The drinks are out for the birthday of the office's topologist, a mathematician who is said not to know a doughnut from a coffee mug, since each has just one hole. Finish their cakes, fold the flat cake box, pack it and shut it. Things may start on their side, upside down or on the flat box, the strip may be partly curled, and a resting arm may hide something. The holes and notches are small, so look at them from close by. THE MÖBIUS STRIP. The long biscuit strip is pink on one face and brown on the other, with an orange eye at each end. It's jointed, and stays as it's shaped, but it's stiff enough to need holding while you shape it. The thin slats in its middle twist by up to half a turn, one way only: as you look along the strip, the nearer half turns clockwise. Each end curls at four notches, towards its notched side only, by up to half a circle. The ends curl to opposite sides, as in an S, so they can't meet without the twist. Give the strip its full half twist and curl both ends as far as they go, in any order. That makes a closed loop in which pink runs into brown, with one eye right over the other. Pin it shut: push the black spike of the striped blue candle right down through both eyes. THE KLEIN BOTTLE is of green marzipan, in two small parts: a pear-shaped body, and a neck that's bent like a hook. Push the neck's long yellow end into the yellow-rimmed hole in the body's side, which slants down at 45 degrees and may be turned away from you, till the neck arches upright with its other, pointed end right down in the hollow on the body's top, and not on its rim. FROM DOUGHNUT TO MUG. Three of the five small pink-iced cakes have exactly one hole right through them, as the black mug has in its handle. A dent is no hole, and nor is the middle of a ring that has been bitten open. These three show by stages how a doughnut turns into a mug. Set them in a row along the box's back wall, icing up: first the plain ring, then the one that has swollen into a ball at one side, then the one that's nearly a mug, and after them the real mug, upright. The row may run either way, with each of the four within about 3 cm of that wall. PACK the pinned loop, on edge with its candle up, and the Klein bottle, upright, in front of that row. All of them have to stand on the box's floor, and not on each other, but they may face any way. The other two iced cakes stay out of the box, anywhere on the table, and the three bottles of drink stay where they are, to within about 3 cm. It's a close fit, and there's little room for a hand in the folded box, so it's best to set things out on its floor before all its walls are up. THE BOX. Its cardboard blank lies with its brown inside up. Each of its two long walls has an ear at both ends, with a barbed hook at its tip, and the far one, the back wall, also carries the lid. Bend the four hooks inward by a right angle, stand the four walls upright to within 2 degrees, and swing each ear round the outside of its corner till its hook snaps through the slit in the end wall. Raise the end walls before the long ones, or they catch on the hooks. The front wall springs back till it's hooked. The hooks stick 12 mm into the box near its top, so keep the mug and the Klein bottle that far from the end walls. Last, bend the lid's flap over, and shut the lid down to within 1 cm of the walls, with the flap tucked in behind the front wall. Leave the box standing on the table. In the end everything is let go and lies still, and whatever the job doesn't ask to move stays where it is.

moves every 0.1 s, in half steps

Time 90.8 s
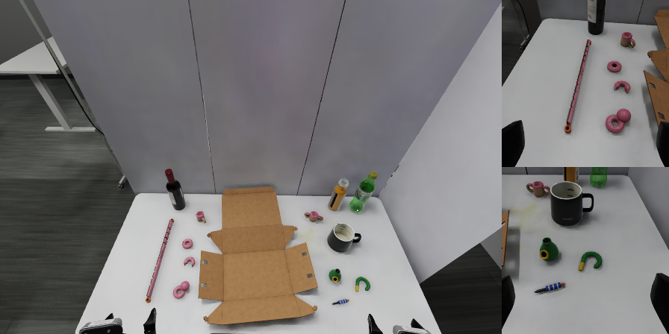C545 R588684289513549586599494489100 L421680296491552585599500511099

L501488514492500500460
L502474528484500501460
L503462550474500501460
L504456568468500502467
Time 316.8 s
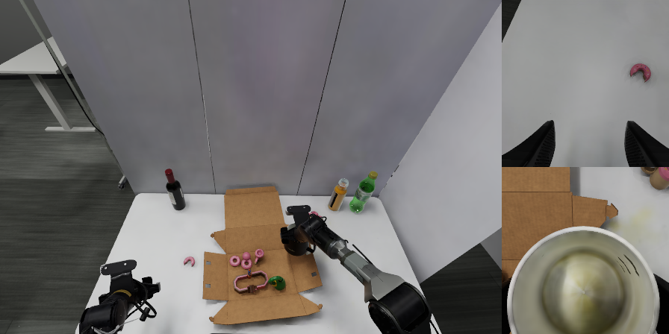C545 R539704360499591542600497508087 L417687317488580559598500520052

R438492467522532501490
R442492471522528503490
R453494477522522503490
R463498482520518503490
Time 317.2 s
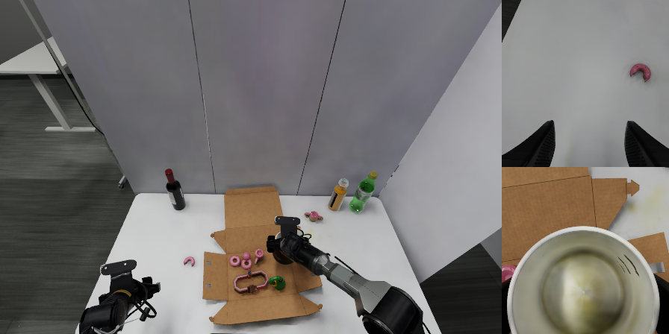C545 R529706353505587549600498494087 L417687317488580559598500520052

R473498487516516501490
R478494493514512501490
R484492497514508501490
R490492499512506499490
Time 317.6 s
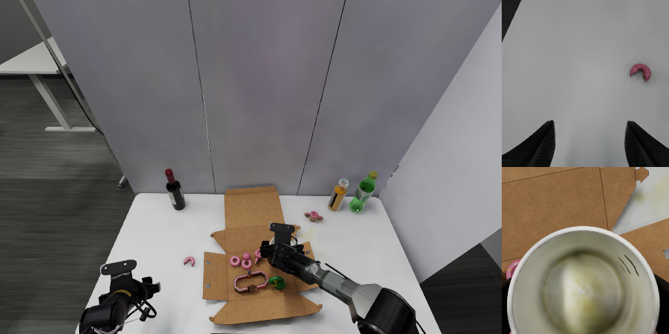C545 R524709350507585553599499488087 L417687317488580559598500520052

R494492500510506499490
R492490500510504499490
R494490500510504499490
R494490500510504499490
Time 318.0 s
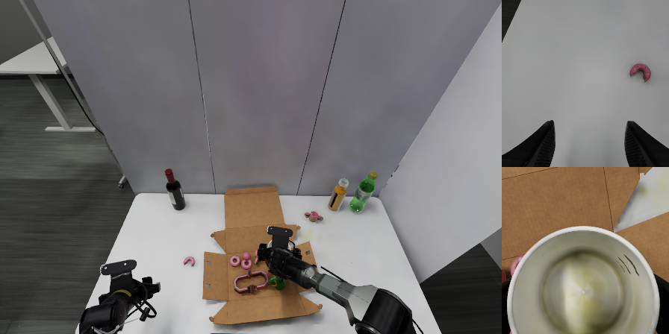C545 R522710349508584554599500486087 L417687317488580559598500520052

R496490502510504499490
R500486506508502500490
R503484510508502500490
R505482512508500498490
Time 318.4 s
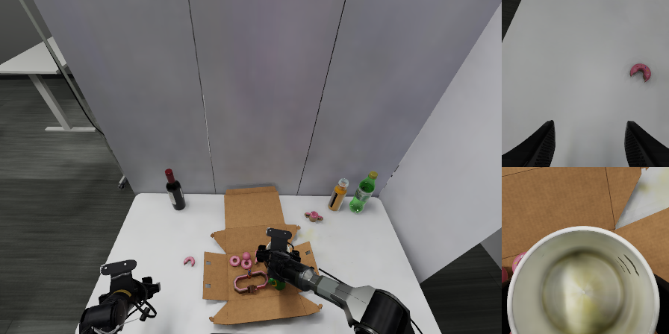C545 R521711348509583555599500485087 L417687317488580559598500520052

R505482512506500498490
R505482510506500498490
R503482510506500500490
R503480512508500500490
R503480512508500500490
R503480510506500500490
R503480510506500500490
R503480510506500500490
R503480512506500500490
R503480512506500500490
R503472516508500500490
R505464522508502500490
R505464522506502500490
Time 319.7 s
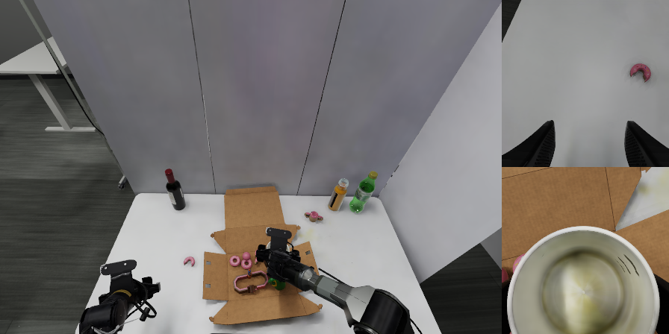C545 R521710348509583555599500485087 L417687317488580559598500520052

R503468518506500500490
R505478512506500500490
R505484510506502500490
R504486508506502500490
R504488508506502500490
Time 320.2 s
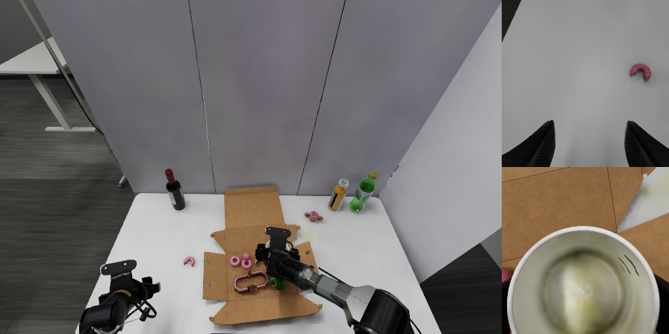C545 R521709348508583555599500485087 L417687317488580559598500520052

R506490506506500500490
R506492506506500500490
R506488508508500500490
R503482512508500500490
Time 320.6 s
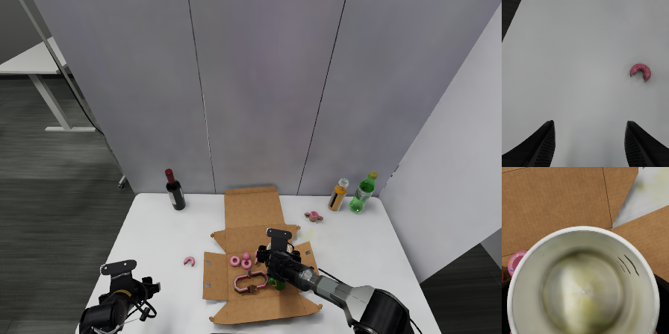C545 R522711347510583554599499484087 L417687317488580559598500520052

R501480514508500502490
R499478512508500502490
R499478512508500502490
R501478512508500502490
R499478512508500502490
R501478512508500502490
R499478512508500502490
R499478512508498500490
R501478512508498500490
R501478512508498500490
R501478514508500502490
R499488518510500501490
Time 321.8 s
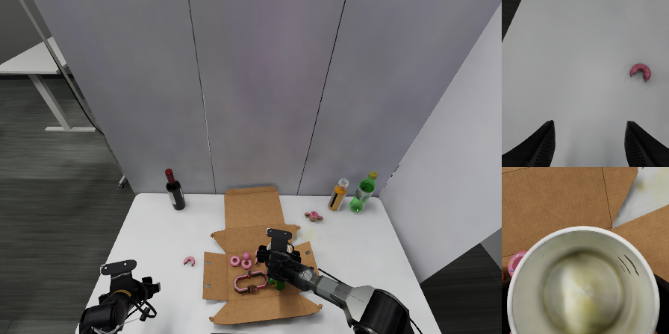C545 R522711348510583555599499484087 L417687317488580559598500520052

R499494522512500501490
R499506524512500501490
R501514524512500499490
R501520520510500499490
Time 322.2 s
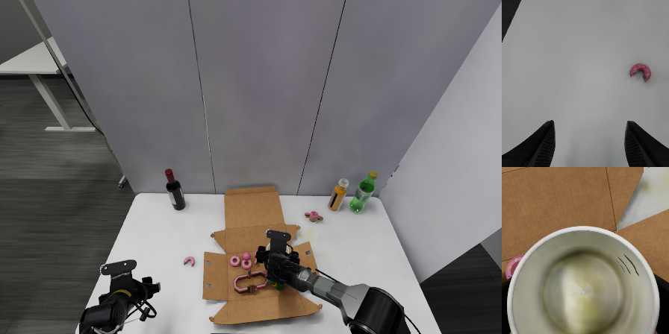C545 R522715349510582557599499484087 L417687317488580559598500520052

R501520518510500499490
R501508514508500502490
R501504514508500502490
R501502512508500502490
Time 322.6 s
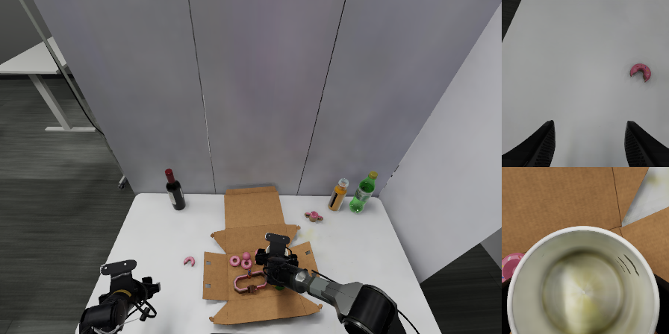C545 R521720349509581557599500484087 L417687317488580559598500520052

R501502512506500500490
R503502510
R502500508
R500496508504500500490
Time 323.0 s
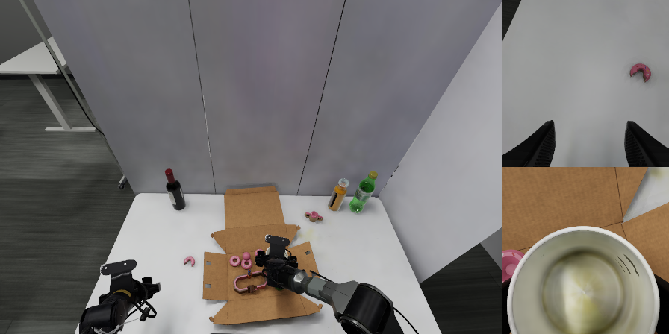C545 R521723349510582557599500483087 L417687317488580559598500520052

R500496508
R500498506
R500498506
R502498506
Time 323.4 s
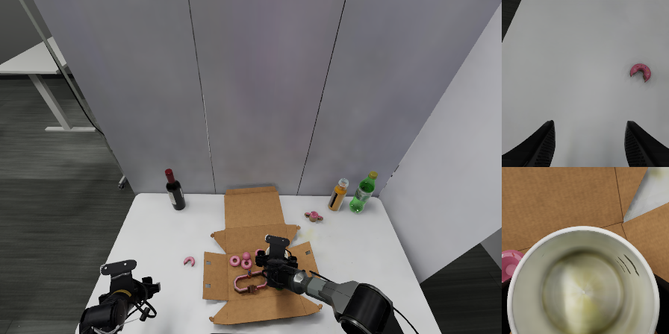C545 R521723349510581557599500483087 L417687317488580559598500520052

R502498506
R502498506
R502498506
R504498506
R502496506
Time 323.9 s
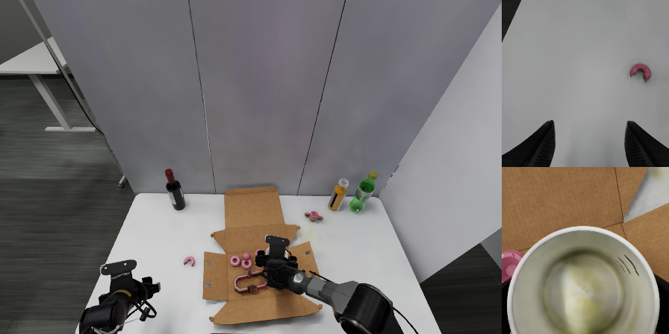C545 R521723349510581558599500483087 L417687317488580559598500520052

R502498506
R502498506
R502498506
R502498506
R502498506
R502498504
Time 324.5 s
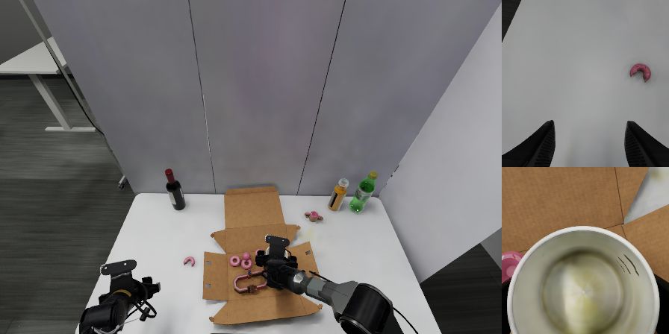C545 R521723350510581558599500483087 L417687317488580559598500520052

hold
hold
hold
hold
R500498500498500500514
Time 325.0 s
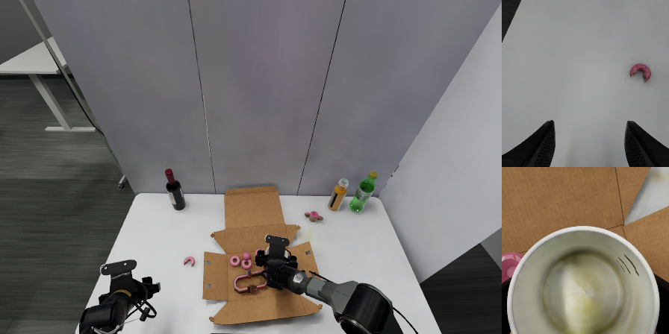C545 R521723350510581559599500484089 L417687317488580559598500520052

R500498500498500500513
R500498500498500500509
hold
hold
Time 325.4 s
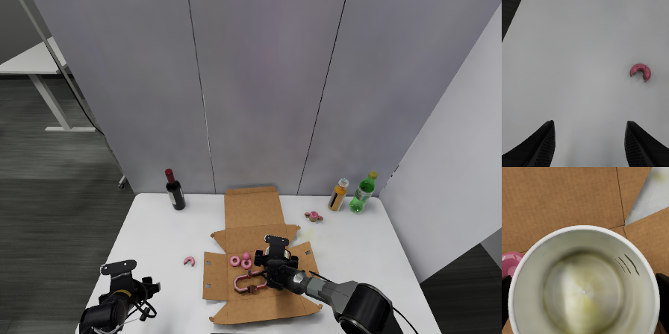C545 R521723350509581559599500484099 L417687317488580559598500520052

hold
hold
hold
hold
